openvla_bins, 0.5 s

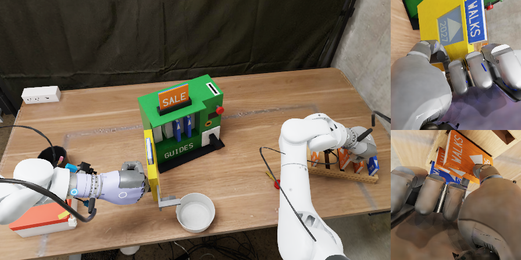R 500 56 960, 9 44 89, -96 -20 19, 9, tips -57 -152 226, -55 -169 227, -30 -142 132, -9 -145 129, 10 -152 121. L -161 126 819, 12 -37 92, 99 10 -9, 0, tips -46 170 207, -49 177 211, -24 157 120, -4 160 116, 15 165 107. Camera 876, 0 -64 -77

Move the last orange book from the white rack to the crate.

128 134 135 128 128 128 0 128 128 128 128 128 128 128 128 128 128 128 128 128 128 128 128 128 128 128 128 128 0 128 128 128 128 128 128 128 128 128 128 128 128 128 128 128
